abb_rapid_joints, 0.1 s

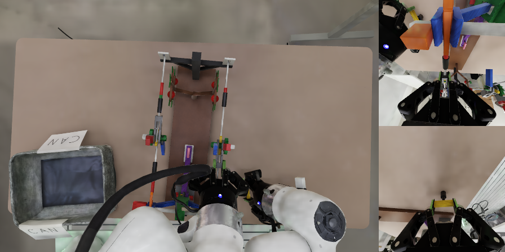R joints -3 -35 42 -163 50 130 82, 272 -166 44, -4 26 -97, -99 -17 0, 56. L joints -22 -8 -34 -124 25 137 115, 370 -67 211, 48 -9 -87, 12 99 -4, 18. Camera 455 -8 852, 2 2 -100, -1 -100 -2
T_ROB_R: MoveAbsJ [-3.0,-34.6,42.1,-162.6,50.4,130.3,82.0], vmax, fine, tool0;
T_ROB_R: g_MoveTo 56.3;
T_ROB_L: MoveAbsJ [-22.1,-7.6,-34.3,-124.5,24.9,137.1,115.3], vmax, fine, tool0;
T_ROB_L: g_MoveTo 17.8;

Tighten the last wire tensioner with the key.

T_ROB_R: MoveAbsJ [-3.0,-34.9,41.9,-162.7,50.3,130.0,81.9], vmax, fine, tool0;
T_ROB_R: g_MoveTo 16.5;
T_ROB_L: g_MoveTo 0.3;
